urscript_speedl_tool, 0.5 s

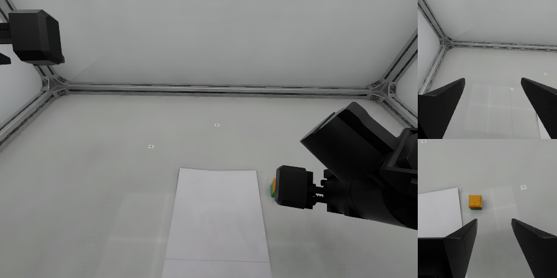R 209 323 170, 10 87 48, 98 -1 -18, 51. L -298 130 312, -4 65 76, 100 0 6, 86. Camera 439, 0 72 70, 100 -1 0

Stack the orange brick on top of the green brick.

halt
